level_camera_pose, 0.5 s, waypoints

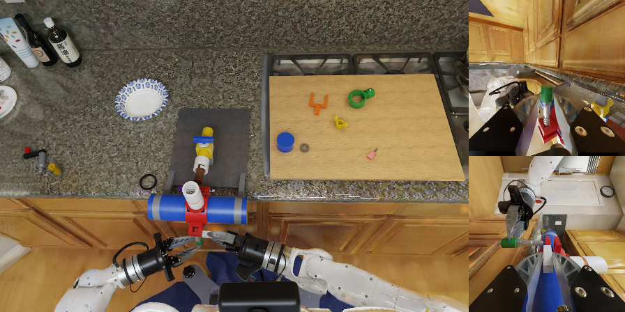R -126 968 288, -94 -1 34, 0 -100 -1, 14. L -183 1050 294, 92 0 38, -38 3 92, 24. Camera 1031, -6 87 49, 100 7 0
R468742322406499534500400499014 L454762323592500538462503592024

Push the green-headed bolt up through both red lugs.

R468742322406499534500400499000 L455762324592499539461503592000
